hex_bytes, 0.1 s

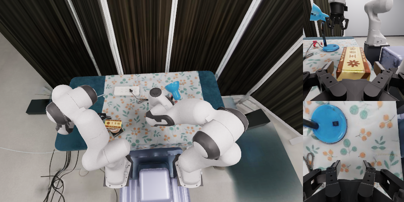R 25 1080 516, 2 100 6, -18 7 -98, 48. L -310 1091 445, 98 18 -8, -8 0 -100, 85. Camera 1229, 0 86 50, 100 0 0

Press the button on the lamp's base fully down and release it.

8667D884A8318028459FE8078007C0800800800002
